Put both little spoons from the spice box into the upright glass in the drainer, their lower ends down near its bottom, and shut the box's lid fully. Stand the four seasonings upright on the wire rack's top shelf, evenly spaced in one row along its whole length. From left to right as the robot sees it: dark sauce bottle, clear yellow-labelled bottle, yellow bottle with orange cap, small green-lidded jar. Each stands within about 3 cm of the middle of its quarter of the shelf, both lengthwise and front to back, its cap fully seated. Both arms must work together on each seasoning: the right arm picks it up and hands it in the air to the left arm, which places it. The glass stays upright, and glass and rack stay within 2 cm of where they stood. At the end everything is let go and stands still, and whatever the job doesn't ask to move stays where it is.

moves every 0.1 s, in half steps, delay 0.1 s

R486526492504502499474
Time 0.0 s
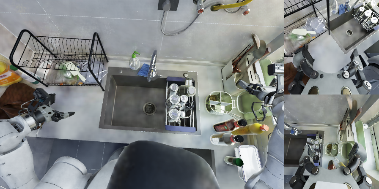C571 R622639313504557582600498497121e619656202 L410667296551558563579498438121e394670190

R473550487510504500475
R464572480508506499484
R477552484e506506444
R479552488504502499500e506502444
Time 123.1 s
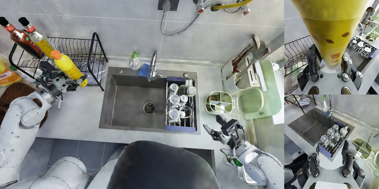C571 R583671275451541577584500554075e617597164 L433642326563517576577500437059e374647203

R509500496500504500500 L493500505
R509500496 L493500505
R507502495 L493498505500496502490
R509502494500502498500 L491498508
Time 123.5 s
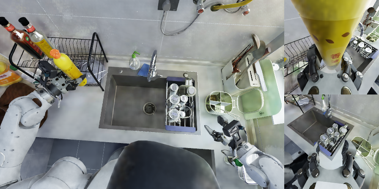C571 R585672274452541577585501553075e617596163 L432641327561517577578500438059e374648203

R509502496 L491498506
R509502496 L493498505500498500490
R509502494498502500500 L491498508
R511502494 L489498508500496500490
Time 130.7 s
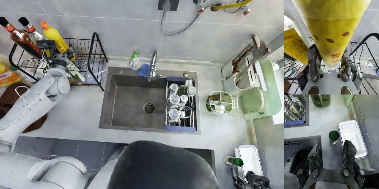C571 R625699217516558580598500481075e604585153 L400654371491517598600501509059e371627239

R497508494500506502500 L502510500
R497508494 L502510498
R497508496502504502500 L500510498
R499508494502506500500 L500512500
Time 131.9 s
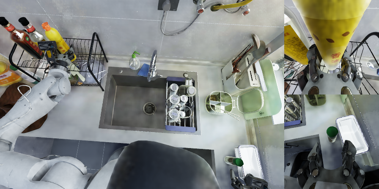C571 R626702214522557579596500473075e605588152 L400656372491516598600501509059e371626240

L500512498
L500510498
L499510496
R502502512 L499512496498500500517
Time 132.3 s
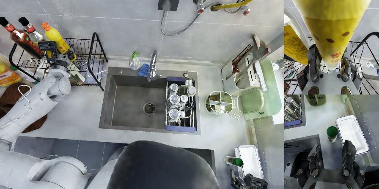C571 R625702214522557579596500473075e606588152 L400656372491516598600501509059e371626240

R506506523 L500510498498498500517
R508508531 L500510498498498500514
R509508529 L502494502
R508504519 L502492502
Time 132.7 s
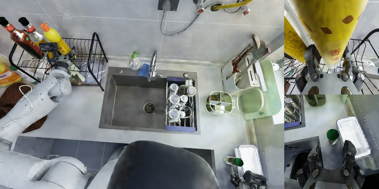C571 R626703218522557579596501473075e607590152 L400658371491518598600501509074e371626240

R508504519 L502492491
R508508523 L503490481
R509508529 L507494474
R509508529 L509492474
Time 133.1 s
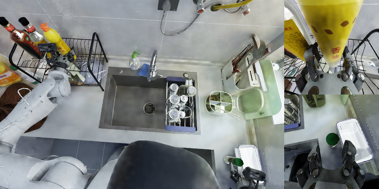C571 R628705222522557579596501473075e609592152 L399657369490517598600502510074e370629238

R508504519 L507496484
R504502511 L507496482
R503500507 L507494474
R503500507 L509494470
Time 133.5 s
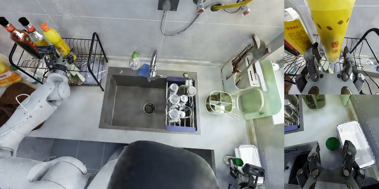C571 R629706226522557579596501473075e610594152 L400656365490517598600502510074e370633233

R505500507 L509494472
R505500505 L508494476
R503498504500500498460 L508496486
R502498502500500498460 L505498495
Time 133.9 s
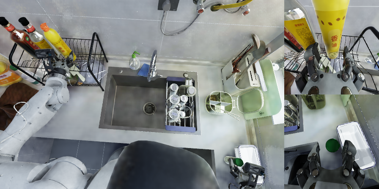C571 R629706227522557579596501473069e610595152 L400655360490517598600502510074e369636228

R500500502500500500460 L506500499
R500500502500500500460 L506500499
R500498502500500500460 L506500499
R500500500500500500460 L506500499
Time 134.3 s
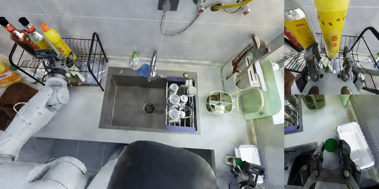C571 R629706227522557579596500473044e610594152 L400655360490517598600501510074e369636228

R500492500 L506500499
R500484500
R502480500
R502486500
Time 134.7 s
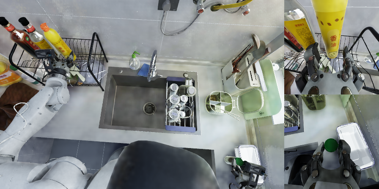C571 R629704227522557579596500473044e609593152 L401654360490517598600501510074e369636228

R502488500
R500486500
R502486500
R502486500
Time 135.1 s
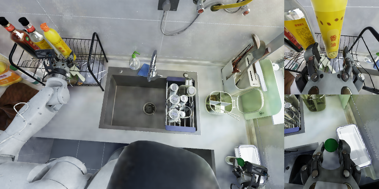C571 R629702227522557579596500473044e607591151 L401655360490517598600501510074e369636228

R500488500
R500488500
R500490500
R502490500
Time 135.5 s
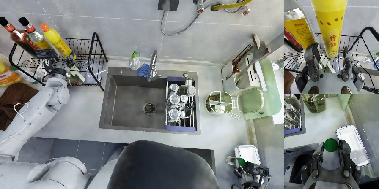C571 R629700227522557579596500473044e606589151 L401655360490517598600501509074e369636228

R500490500
R500488500
R500488500
R502488500
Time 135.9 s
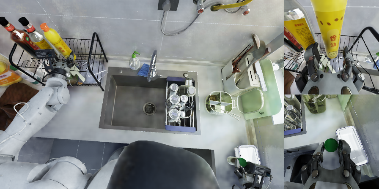C571 R629698227522557579596500473044e605588151 L401655360490517598600501509074e369636228

R502490500
R500490500
R500492500
R500496500
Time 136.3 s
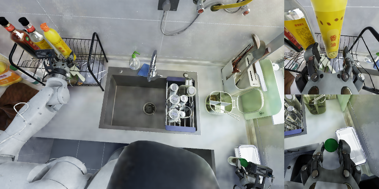C571 R629696227522557579596500473044e603586151 L401655360490517598600501509074e369636228

hold
hold
R496496511500494500490 L504496491498506500500
R492492522500490500490 L511492484496512501500
R491492528500488500490 L510490480498512498500
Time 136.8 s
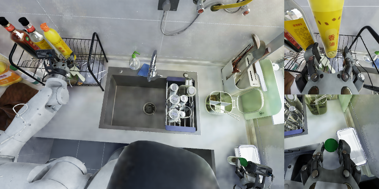C571 R628695228520557580597501475044e603586151 L402654359494518598600502506074e369637227

R491492526500486500490 L510488480498510498500
R491492526500486500490 L510490480498510500500
R491494526500488498490 L510488480498512500500
R494496520500492498490 L505492485498508500500
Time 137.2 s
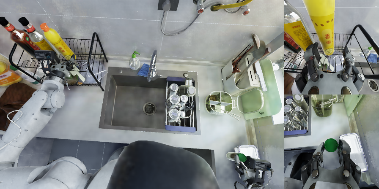C571 R626694234513557581599500484044e604586151 L405652355502520598600501497074e369639221

R492496520500492500490 L506488489498506500500
R490494522500490500490 L516488487496510501500
R488492525500488500490 L519484484498510500500
R488492525500488500490 L517484484498510500500
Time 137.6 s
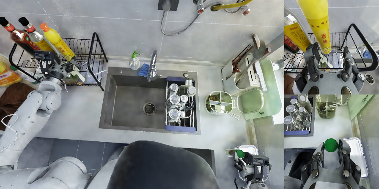C571 R624692238508557582600500491044e604587152 L408650352509522597600501491074e370640218

R489492527500488500490 L519486484496510501500
R489492527500488500490 L517484484498510500500
R488492525500490500490 L519484484498512500500
R493496516500494500490 L510490490498506500500
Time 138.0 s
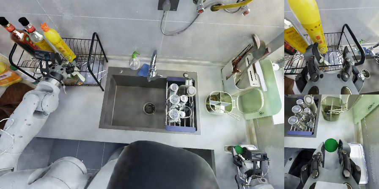C571 R622691243501557582600500499044e605587152 L413647349516523596599501483074e370640216

R491494516500492500490 L511490492498504500500
R488494521500490500490 L518490488496508501500
R486492525502490500490 L524488487498510500500
R484492523500490500490 L522488488498510500500
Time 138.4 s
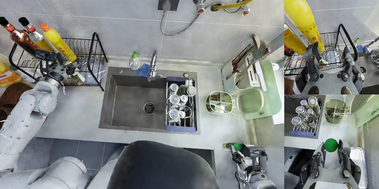C571 R620689247496557582600500504044e606588153 L416645347521525594597501478074e370641216

R484492523500490500490 L524488485498510500500
R484490525500490500490 L522486488498510500500
R484492525500490500490 L522486488498510500500
R486492523500490500490 L518486488498508502500
